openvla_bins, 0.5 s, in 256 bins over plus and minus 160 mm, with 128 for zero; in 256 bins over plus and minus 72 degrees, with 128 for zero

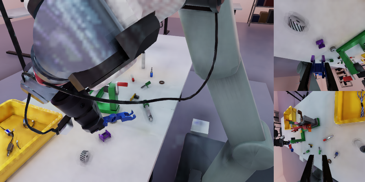R 21 -274 1036, -44 90 8, 32 7 95, 17. L -129 110 625, 33 57 75, -42 -63 66, 28. Camera 538, -1 -84 -54

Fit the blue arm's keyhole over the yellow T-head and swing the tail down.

128 128 128 128 128 128 94 122 41 163 145 138 150 0
